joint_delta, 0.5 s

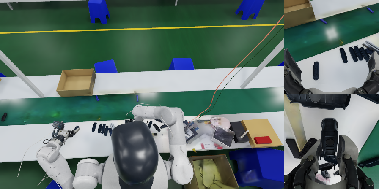R joints 24 -92 -56 -87 15 -26 42, 399 -43 37, -2 -1 -100, 100 8 -2, 27. L joints 109 -73 -146 -119 19 -49 -66, 351 451 247, 90 -34 -28, -35 -94 0, 126. Camera -102 -30 1280, 56 -3 -83, -6 -100 0

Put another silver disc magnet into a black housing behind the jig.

R398483488816738562678489
